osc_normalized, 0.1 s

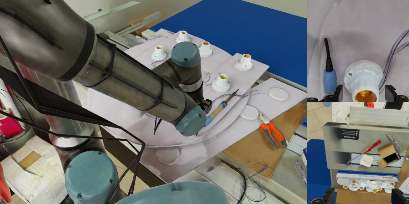R 376 -332 476, 50 -1 -87, -2 100 -3, 88. L 456 278 127, 34 1 -94, -1 100 0, 68. Camera -121 -10 768, 55 46 -70, 64 -77 0

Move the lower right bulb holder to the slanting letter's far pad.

[0.000, 0.000, 0.000, 0.000, 0.000, 0.000, -1.00, 0.000, 0.000, 0.000, 0.000, 0.000, 0.000, 0.37]
